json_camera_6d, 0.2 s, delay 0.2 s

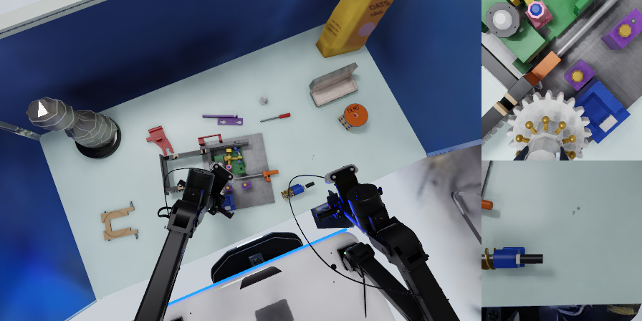R 253 83 770, -17 -30 94, 93 -36 6, 22. L -85 99 844, 16 -7 99, 82 56 -9, 18. Camera 968, 0 -15 -99
{"right": {"position": [0.253, 0.083, 0.770], "rotation": [-0.317, -0.885, -0.343, 0.933, -0.356, 0.056], "gripper": 0.022}, "left": {"position": [-0.085, 0.099, 0.844], "rotation": [0.547, -0.824, -0.145, 0.822, 0.562, -0.090], "gripper": 0.018}}

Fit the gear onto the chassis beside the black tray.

{"right": {"position": [0.253, 0.083, 0.770], "rotation": [-0.316, -0.885, -0.343, 0.933, -0.355, 0.056], "gripper": 0.023}, "left": {"position": [-0.085, 0.101, 0.853], "rotation": [0.552, -0.821, -0.145, 0.819, 0.567, -0.090], "gripper": 0.000}}
